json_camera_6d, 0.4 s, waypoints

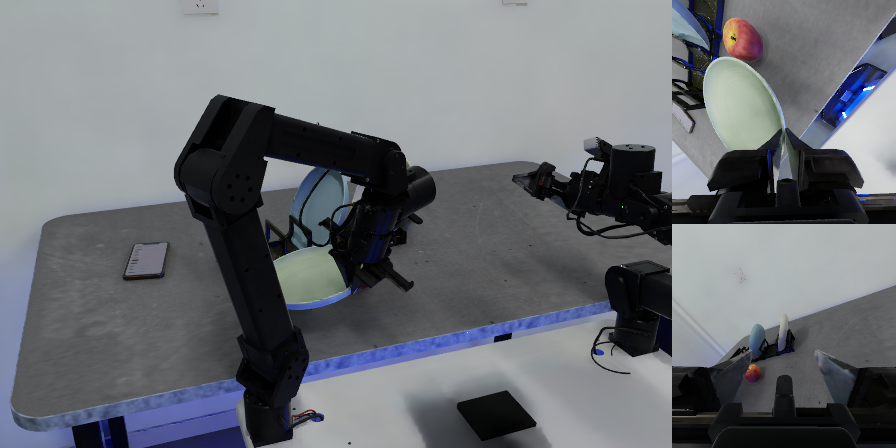R 348 -67 1132, -63 -19 75, 73 20 66, 90. L 27 99 1007, -20 70 68, 72 58 -39, 5. Camera 598, 0 -92 -40
{"right": {"position": [0.348, -0.067, 1.132], "rotation": [0.274, -0.962, -0.014, 0.728, 0.198, 0.657], "gripper": 0.090}, "left": {"position": [0.027, 0.099, 1.007], "rotation": [0.667, -0.414, 0.619, 0.719, 0.576, -0.389], "gripper": 0.005}}

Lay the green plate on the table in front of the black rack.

{"right": {"position": [0.348, -0.067, 1.132], "rotation": [0.274, -0.962, -0.014, 0.728, 0.198, 0.657], "gripper": 0.090}, "left": {"position": [0.007, 0.169, 1.026], "rotation": [0.728, -0.266, 0.633, 0.599, 0.695, -0.398], "gripper": 0.000}}
